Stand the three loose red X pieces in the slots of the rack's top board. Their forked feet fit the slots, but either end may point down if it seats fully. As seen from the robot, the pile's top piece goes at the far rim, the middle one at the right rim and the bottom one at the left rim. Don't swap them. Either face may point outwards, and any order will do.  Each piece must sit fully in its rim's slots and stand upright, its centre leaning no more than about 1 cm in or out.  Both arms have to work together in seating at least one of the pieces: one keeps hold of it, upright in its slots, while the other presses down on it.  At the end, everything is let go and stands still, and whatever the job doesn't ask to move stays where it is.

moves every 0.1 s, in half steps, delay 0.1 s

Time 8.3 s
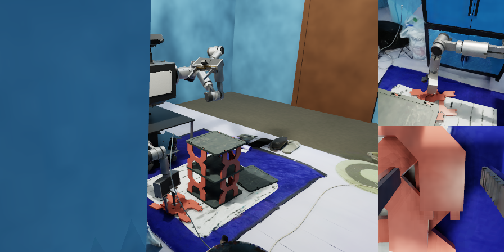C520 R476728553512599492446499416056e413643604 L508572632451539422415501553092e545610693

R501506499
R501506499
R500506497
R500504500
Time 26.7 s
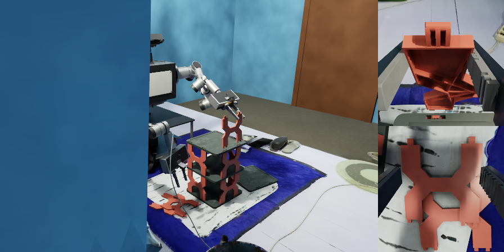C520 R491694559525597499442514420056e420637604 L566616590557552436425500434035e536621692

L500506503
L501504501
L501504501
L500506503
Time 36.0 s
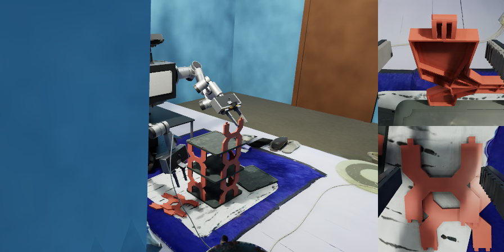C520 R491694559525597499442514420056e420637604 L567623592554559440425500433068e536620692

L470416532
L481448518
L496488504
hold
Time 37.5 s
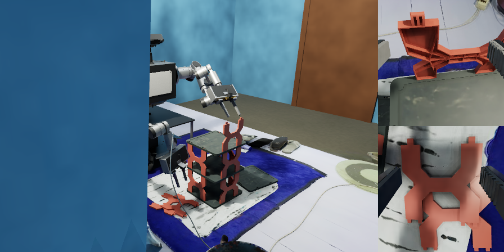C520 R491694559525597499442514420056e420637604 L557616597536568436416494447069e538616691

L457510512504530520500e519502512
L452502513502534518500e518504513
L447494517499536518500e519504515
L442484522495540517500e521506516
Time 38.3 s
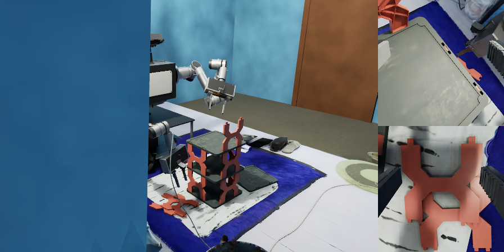C520 R491694559525597499442514420056e420637604 L534612605482568429404471497069e546617697

L442442555481544509500e519502518
L443438562478542507500e519502518
L446436568475540504500e519502518
L452438570473538503500e518502519
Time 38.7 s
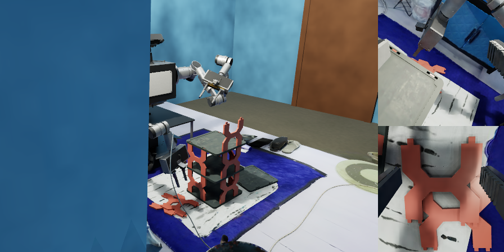C520 R491694559525597499442514420056e420637604 L521599617453555431412467533069e550618701

L457442574473536500500e516502518
L460446577473534497500e516502518
L464452575473532497500e515502516
L468458574476530497500e513502515
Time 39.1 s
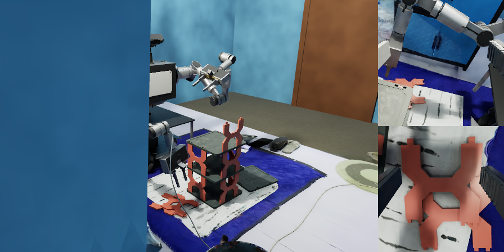C520 R491694559525597499442514420056e420637604 L510585635432539437427479565069e554619705

L472466569479526497500e510500512
L476472562479522497500e509502511
L481478553481518497500e509502511
L485484543487514496500e507500507
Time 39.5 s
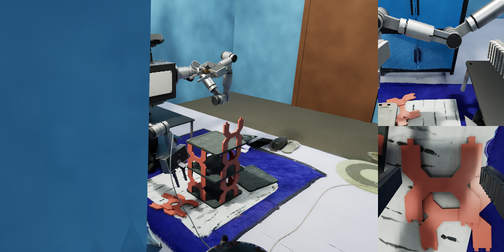C520 R491694559525597499442514420056e420637604 L504578648423532445440492579069e556619707

L489488530491510498500e504498504
L494492516494506497500e503500503
L497498506e501500501
hold
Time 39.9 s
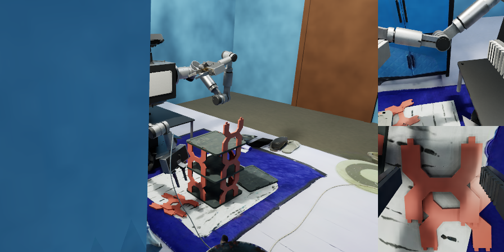C520 R491694559525597499442514420056e420637604 L502575655419529449446499584069e557619709

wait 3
R479550502499500510500e493508505
R427658512498500528500e472532515
R378726529499498537500e456550525
R390680535500496530500e463542523
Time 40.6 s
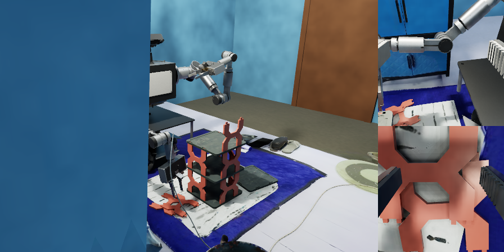C520 R481716562512599498441506419056e417640606 L502575655419529449446500584069e557619709

R450574519501496514500e486516509
R493510502
hold
hold
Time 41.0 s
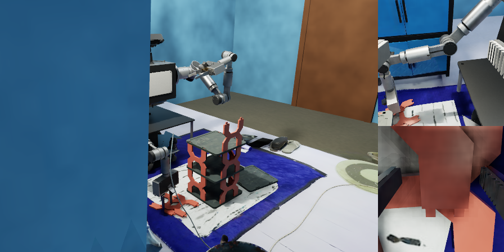C520 R470733566502600498442500418056e413645609 L502575655419529449446500584069e557619709

hold
R500504497
R500506497
R500506497
R500504497
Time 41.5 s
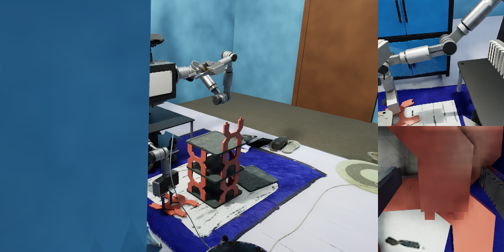C520 R470734565502600498442500418056e413645608 L502575655419529449446500584069e557619709

R500504497499498499500
R500506497
R501506499
R500506500
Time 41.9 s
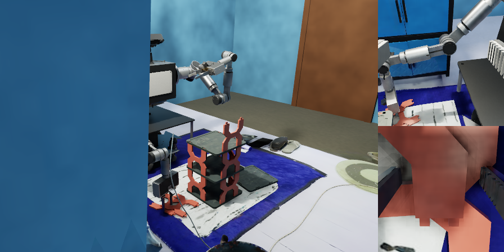C520 R470734564503600497443499418056e413645608 L502575655419529449446500584069e557619709

R500506500
R500500500
R500500500
hold
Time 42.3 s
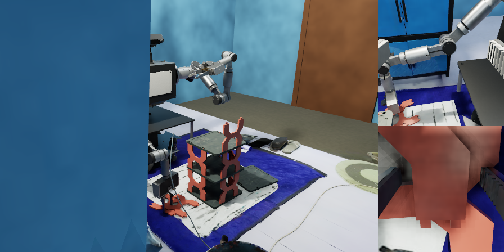C520 R471735564503600497443499418056e413644608 L502575655419529449446500584069e557619709

hold
R500498500
R500496500
R500498500500500500460
R500500500500500500460
R500500500500500500460
R500498500500500500465
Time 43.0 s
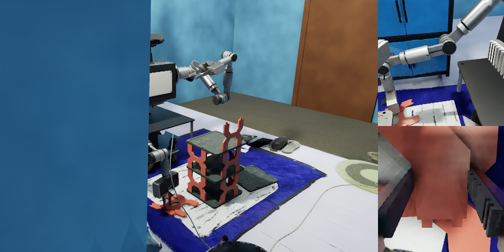C520 R470735564503600497443499418035e413645608 L502575655419529449446500584069e557619709

R500498500500500500465
R500500500500500500465
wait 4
R500488500
R501476499
R501462499
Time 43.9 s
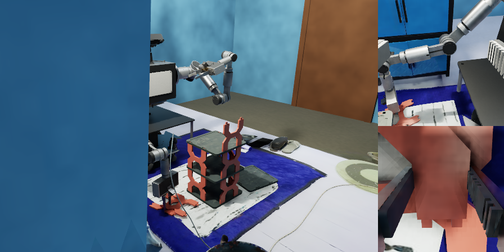C520 R470733563503600497443499418035e413645608 L502575655419529449446500584069e557619709

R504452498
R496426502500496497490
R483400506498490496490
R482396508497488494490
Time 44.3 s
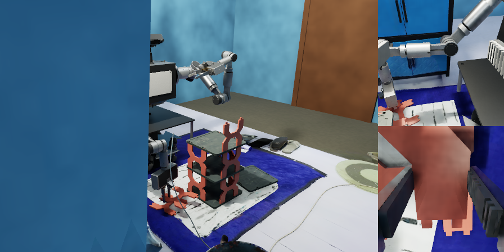C520 R470722563503600497444500417035e413645610 L502575655419529449446500584069e557619709

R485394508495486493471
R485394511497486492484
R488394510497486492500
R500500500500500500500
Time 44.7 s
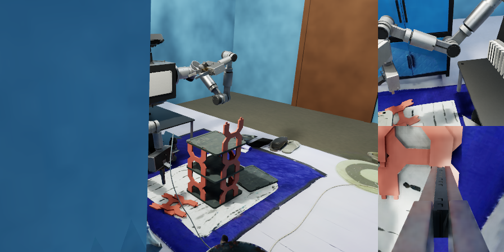C520 R466695565510599495454500411000e412647612 L502575655419529449446500584069e557619709

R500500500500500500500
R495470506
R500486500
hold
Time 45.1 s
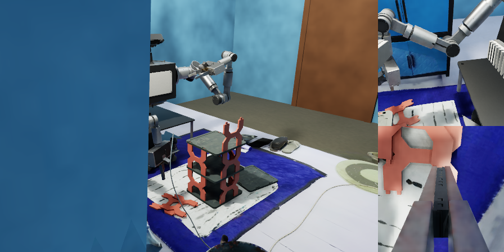C520 R466692565511599494456500410000e412646612 L502575655419529449446500584069e557619709

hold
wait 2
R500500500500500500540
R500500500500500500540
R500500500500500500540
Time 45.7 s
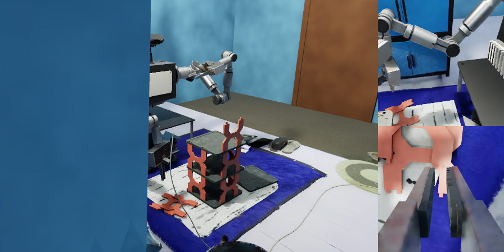C520 R466692565511599494456500410015e412646612 L502575655419529449446500584069e557619709

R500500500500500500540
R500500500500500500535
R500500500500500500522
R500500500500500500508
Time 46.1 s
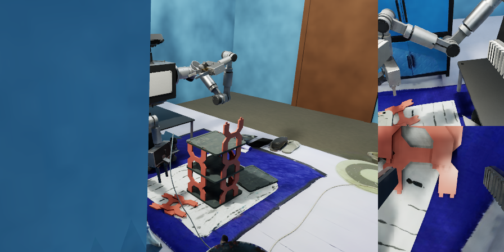C520 R466692566511599494456500410065e412646612 L502575655419529449446500584069e557619709

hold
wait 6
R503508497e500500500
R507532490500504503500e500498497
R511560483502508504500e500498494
